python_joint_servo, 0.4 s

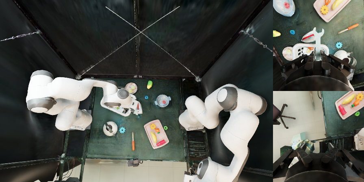R joints 43 -18 40 -146 15 131 33, -421 -372 221, 0 0 -100, 98 -20 0, 85. L joints -14 -14 23 -154 7 142 -19, 69 58 176, -2 -3 -100, -94 35 0, 19. Camera -232 -28 1377, 35 1 -94, 0 -100 -1
right.servo_j([0.745, -0.314, 0.696, -2.549, 0.267, 2.284, 0.575])
right.gripper.move(0.085)
left.servo_j([-0.252, -0.249, 0.395, -2.691, 0.115, 2.486, -0.331])
left.gripper.move(0.019)

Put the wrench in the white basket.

left.servo_j([-0.028, -0.515, 0.568, -2.900, 0.334, 2.452, 0.023])
left.gripper.move(0.000)
